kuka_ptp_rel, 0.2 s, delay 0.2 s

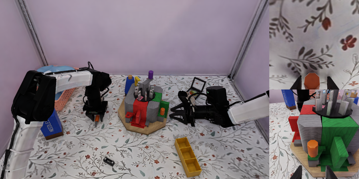R joints 20 106 45 28 -52 -25, 348 -141 102, 26 91 -32, 96 -27 0, 35. L joints -26 135 108 -69 1 -25, 384 202 13, -8 0 -100, -4 -100 0, 40. Camera -171 12 679, 76 2 -65, 2 -100 0

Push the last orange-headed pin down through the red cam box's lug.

R: GRIP(35.5)
L: PTP_REL {A1 0.11, A2 -0.20, A3 -0.10, A4 -0.07, A5 -0.01, A6 0.11}
L: GRIP(0.0)
